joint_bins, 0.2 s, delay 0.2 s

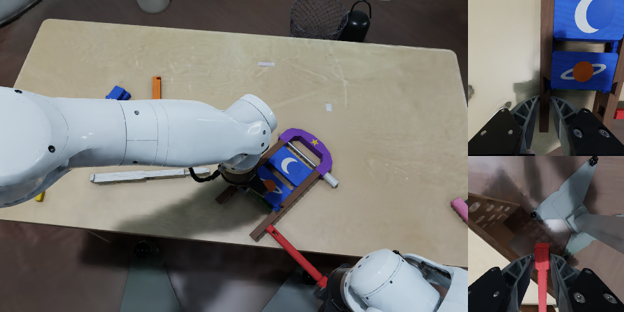R joints 27 -23 -71 -126 -103 -39 7, 256 -236 27, 8 11 -99, -81 59 1, 22. L joints 1 -87 32 -67 -146 51 38, 434 -25 25, 0 1 -100, -57 -82 -1, 16. Camera 181 -62 745, 41 7 -91, 17 -99 0

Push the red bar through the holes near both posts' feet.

133 133 122 127 122 127 124 0 128 128 128 128 128 128 128 0
